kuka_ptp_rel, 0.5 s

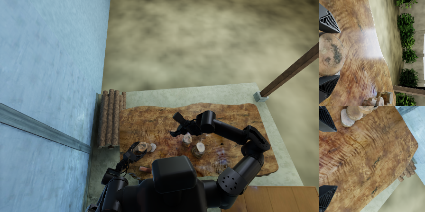R joints -67 -56 70 -123 -98 61 -26, 406 -88 252, 32 38 -87, 76 -64 0, 95. L joints 28 32 -11 -94 14 -19 -27, 318 158 84, 66 -67 -34, -71 -71 0, 80. Camera 68 45 1310, 44 -3 -90, -6 -100 0

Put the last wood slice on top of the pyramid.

R: PTP_REL {A1 0.04, A2 -0.03, A3 -0.07, A4 -0.02, A5 0.10, A6 0.03, A7 0.11}
R: GRIP(95.3)
L: PTP_REL {A1 -2.44, A2 -1.80, A3 -1.06, A4 5.73, A5 -1.00, A6 -3.21, A7 -1.07}
L: GRIP(63.2)
